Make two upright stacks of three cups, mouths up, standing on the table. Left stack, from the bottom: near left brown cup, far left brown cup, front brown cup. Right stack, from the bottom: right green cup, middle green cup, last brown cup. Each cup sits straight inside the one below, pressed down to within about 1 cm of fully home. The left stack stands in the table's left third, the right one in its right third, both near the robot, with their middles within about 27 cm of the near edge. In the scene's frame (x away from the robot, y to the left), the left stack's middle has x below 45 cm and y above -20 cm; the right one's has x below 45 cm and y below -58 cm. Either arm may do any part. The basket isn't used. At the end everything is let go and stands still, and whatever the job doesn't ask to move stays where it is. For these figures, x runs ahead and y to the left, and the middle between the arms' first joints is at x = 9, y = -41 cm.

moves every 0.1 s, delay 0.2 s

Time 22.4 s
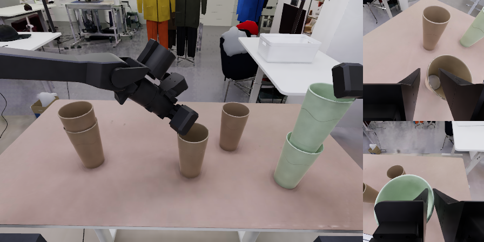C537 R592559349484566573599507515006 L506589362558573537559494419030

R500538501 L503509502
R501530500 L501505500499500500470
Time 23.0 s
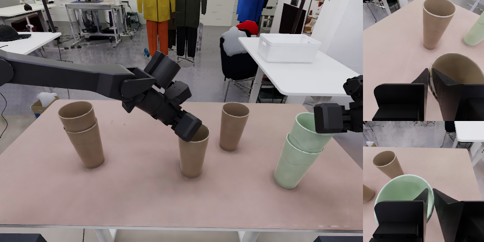C537 R592579349485566574599507514006 L508594363558573537559494419004

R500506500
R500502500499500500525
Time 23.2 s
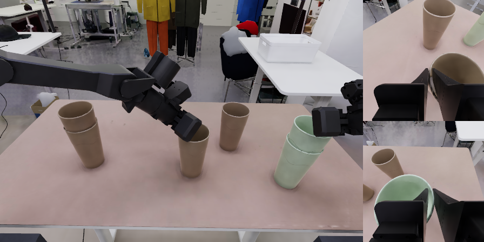C537 R592581349484566574599507515006 L508594363558573537559494419004

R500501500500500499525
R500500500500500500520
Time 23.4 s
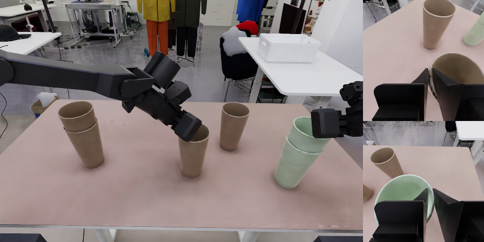C537 R592581349484566574599507515006 L508594363558573537559494419004

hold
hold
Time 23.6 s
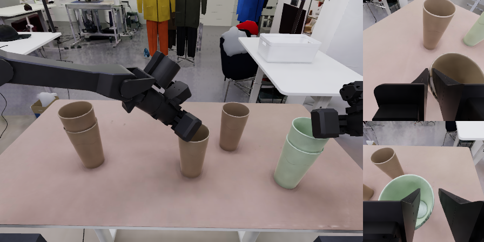C537 R592581349484566573599507515031 L508594363558573537559494419004

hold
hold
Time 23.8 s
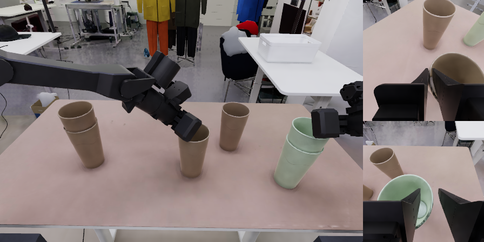C537 R592581349485566574599507514030 L508594363558573537559494419004

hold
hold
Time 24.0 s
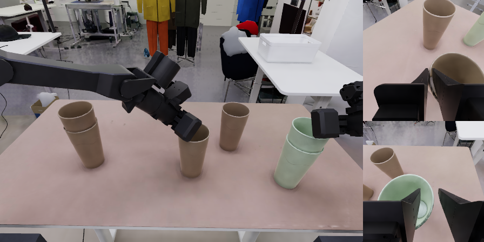C537 R592581349485566573599507514030 L508594363558573537559494419004

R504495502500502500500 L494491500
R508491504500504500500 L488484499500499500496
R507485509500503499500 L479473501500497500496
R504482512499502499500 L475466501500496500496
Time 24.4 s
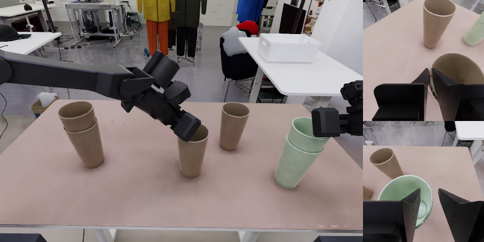C537 R593580349486566574599507513030 L506593363557573537559494420004

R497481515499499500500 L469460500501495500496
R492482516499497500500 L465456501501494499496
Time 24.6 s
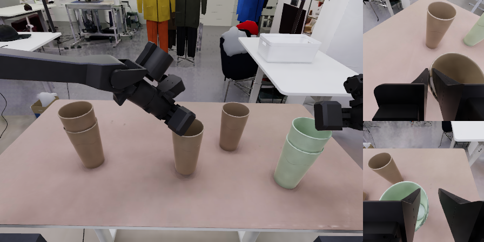C537 R594577351487566574599507511030 L502588363556574538561494421004

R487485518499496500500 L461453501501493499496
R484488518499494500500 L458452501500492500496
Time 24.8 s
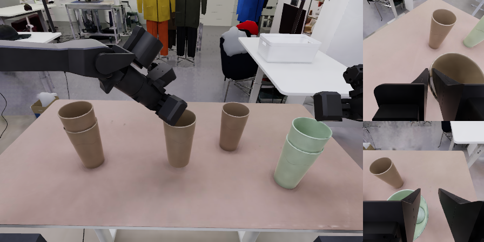C537 R593573354487567573599507511030 L495580363555574540564494423004

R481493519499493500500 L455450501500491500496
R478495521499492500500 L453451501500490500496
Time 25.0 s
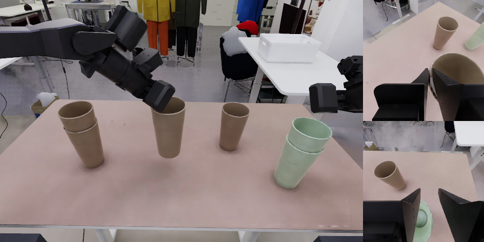C537 R590571358485567572599507515030 L488571364553574543568494427004

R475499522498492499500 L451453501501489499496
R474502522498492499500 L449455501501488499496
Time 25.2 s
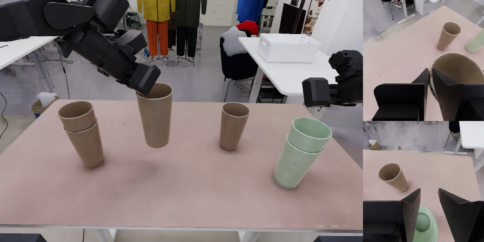C537 R586570362481568571598507520030 L479561364550574545572494431004

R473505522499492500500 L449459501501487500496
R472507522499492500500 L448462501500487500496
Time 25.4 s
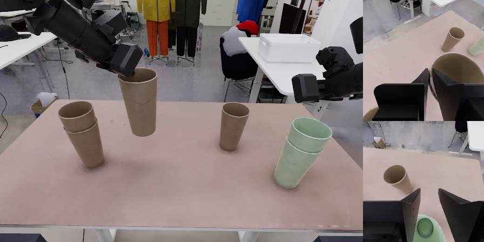C537 R581570366477569568597507525030 L469552365546574550578494437004

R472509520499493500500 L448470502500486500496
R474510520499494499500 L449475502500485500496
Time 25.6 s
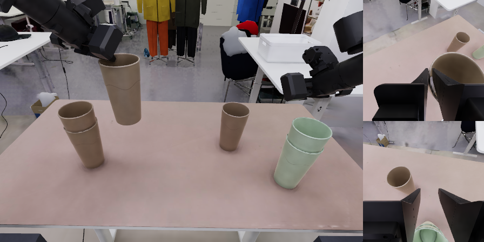C537 R576571370474570567595507530030 L458544365541574554583494445004

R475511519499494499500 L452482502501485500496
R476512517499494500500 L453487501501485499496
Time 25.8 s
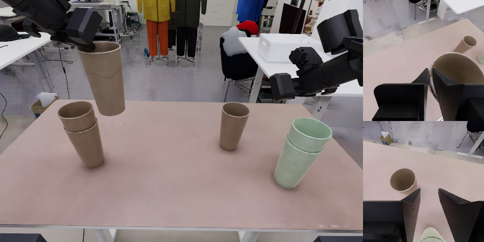C537 R570573374471571565594507535030 L448539366535574557588494453004

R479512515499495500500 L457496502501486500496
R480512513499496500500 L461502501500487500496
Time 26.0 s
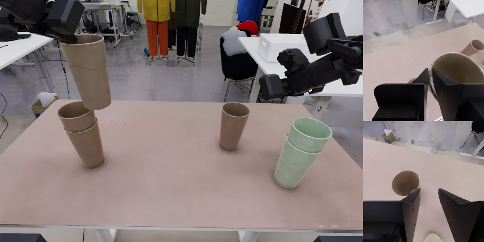C537 R565576378469571563592507538030 L438535366529574561593494463004

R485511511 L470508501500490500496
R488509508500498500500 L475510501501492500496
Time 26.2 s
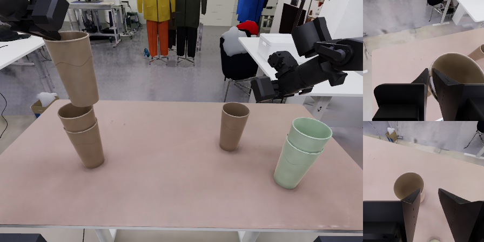C537 R562578380467572561591507541030 L431535366525574563595494470004

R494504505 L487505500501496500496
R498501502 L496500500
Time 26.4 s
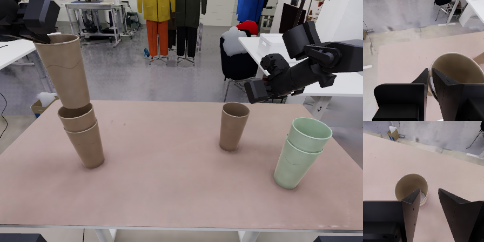C537 R558581382465572560590507543030 L424537367518574565598494479004

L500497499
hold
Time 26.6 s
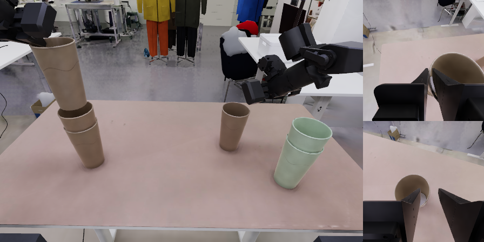C537 R557581383465572560590507544030 L421538367517574565598494481004

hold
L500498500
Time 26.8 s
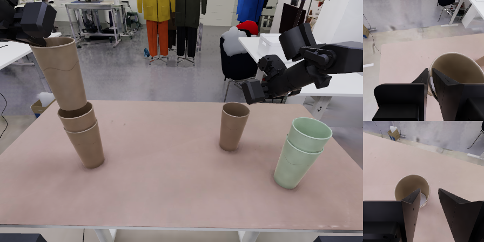C537 R557581383465572560590507544030 L422538367517574566598494481004

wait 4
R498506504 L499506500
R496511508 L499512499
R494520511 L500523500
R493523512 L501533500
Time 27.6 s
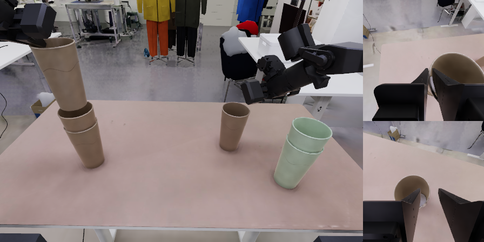C537 R556583384465572560590507544030 L421540366517573566598494481004

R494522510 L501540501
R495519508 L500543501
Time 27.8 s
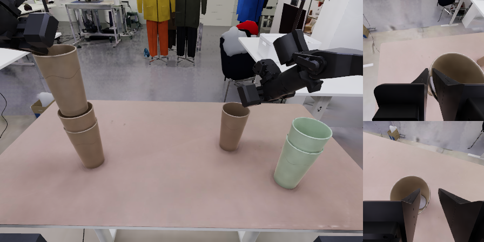C537 R555587386465572560589507544030 L421545366517573566598495481004

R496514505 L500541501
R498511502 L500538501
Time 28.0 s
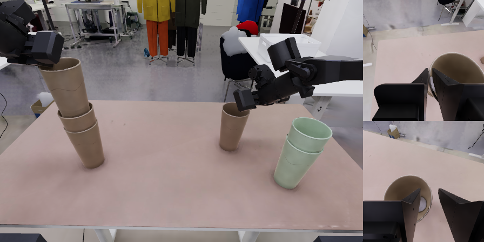C537 R554591388465572560589507544030 L421553366517574566598495481004

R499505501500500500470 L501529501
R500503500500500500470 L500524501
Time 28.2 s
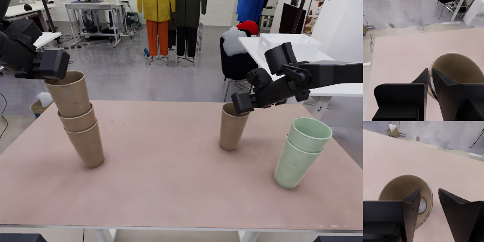C537 R553593389465572560589507544030 L421559366517574566598495481004

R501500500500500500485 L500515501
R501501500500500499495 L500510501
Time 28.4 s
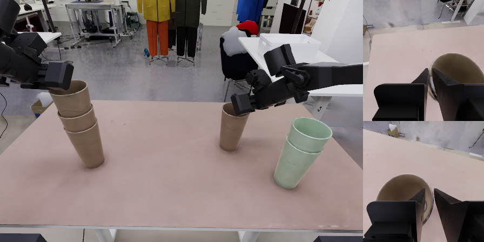C537 R553594389465572560589507544010 L422567366517574566598495481004

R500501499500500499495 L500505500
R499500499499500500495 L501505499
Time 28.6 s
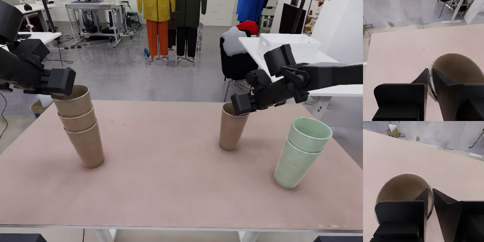C537 R553594389465572560589507544005 L422570367517574566598495481004

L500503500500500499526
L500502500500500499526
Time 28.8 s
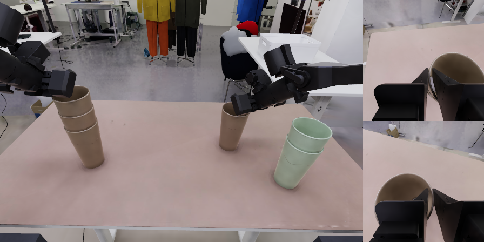C537 R553594389465572560589507544005 L422570367517573566598494481004

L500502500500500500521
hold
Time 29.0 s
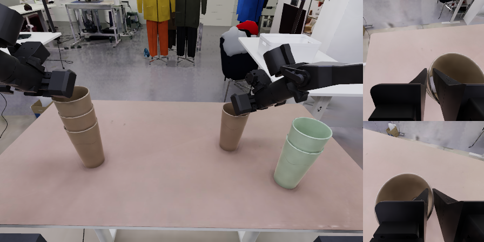C537 R553594389465572560590507544005 L422571367517573566598494481019

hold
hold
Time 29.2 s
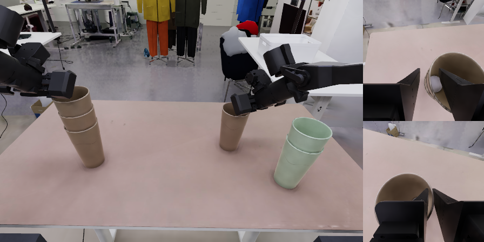C537 R553594389465572560590507544005 L422571367518573566598494481031

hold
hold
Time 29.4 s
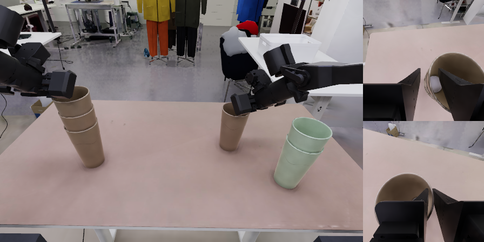C537 R553594389465572560590507544005 L422571367518573566598494481029

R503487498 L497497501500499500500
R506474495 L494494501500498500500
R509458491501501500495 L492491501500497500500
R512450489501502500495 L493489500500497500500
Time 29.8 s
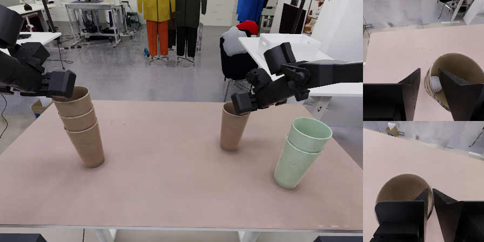C537 R554592389466573559590507544005 L421571367517573566598494482029

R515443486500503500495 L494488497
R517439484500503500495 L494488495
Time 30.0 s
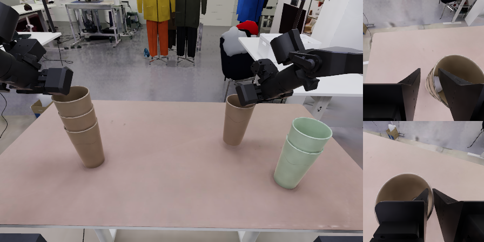C537 R556583387466573560590507543005 L420569367516573566598494483029

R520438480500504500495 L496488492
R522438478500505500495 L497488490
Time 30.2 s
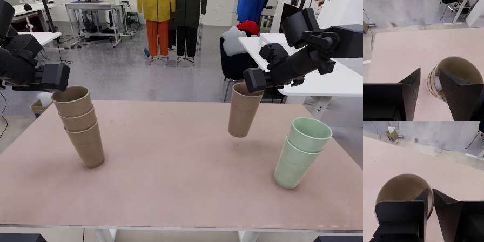C537 R559571384467573560591507542005 L418566366515573567599494485029

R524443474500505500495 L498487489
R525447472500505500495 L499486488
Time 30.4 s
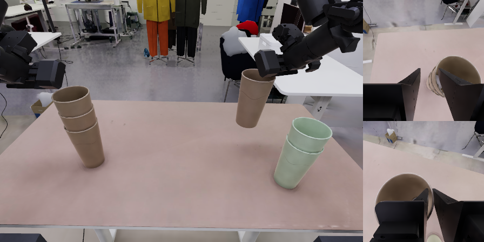C537 R563559381469573561592507539005 L417564364515573567599494485029

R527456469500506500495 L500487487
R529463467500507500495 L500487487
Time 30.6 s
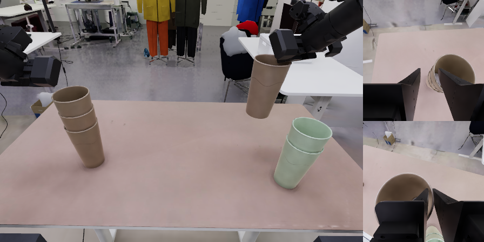C537 R567547376471573562593507536005 L417561362515573567599494485029

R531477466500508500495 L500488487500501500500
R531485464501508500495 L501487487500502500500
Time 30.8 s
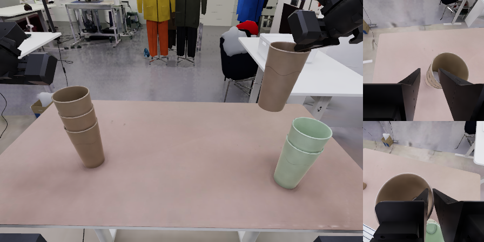C537 R573539370474573563595507532005 L417559359515573567599494484029

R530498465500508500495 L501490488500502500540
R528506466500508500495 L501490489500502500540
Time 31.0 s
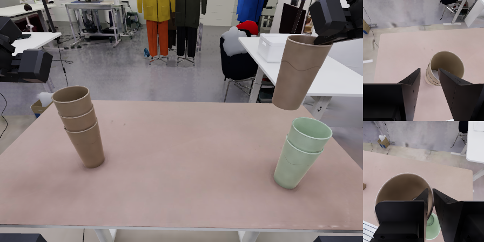C537 R579534363477573565596507526005 L417557357515573566599494484029

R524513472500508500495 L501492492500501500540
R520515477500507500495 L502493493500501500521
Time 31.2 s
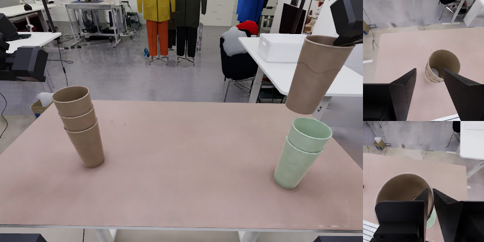C537 R586534356481573566598507521005 L417555355516573566598494483054

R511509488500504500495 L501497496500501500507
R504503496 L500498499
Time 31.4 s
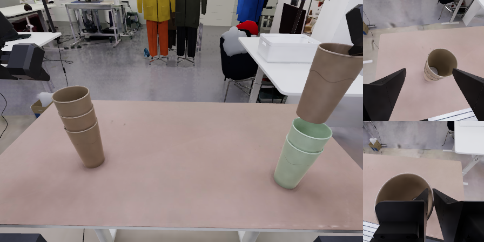C537 R590536350485573567599507515005 L418553353517573566598494482082

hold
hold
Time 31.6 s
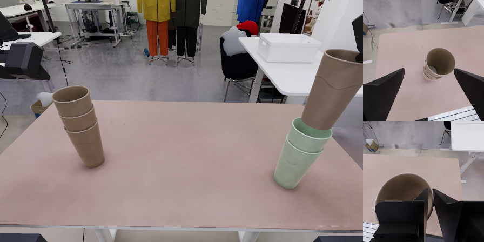C537 R592538348486573567599507513005 L418553352517573566598494481085

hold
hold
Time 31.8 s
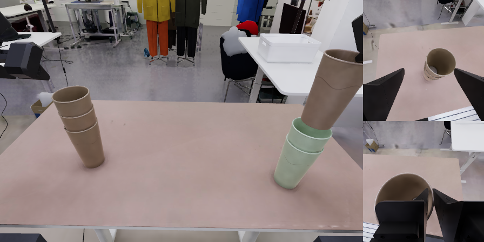C537 R592538348486573567599507513005 L418552352517573566598494481085

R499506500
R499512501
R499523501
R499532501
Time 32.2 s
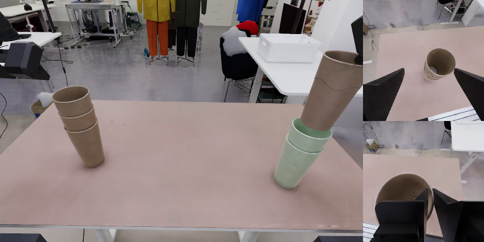C537 R592540348486573567599507513005 L418552352517573566598494481085

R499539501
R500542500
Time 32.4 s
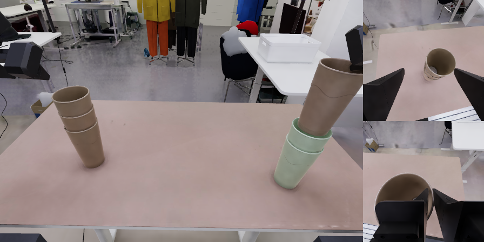C537 R592545348486573567599507513005 L418552352517573566598494481085

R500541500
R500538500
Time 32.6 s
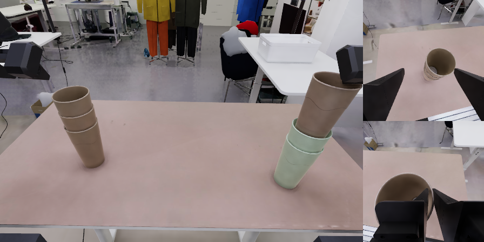C537 R592553348486573567599507513005 L418552352517573566598494481085

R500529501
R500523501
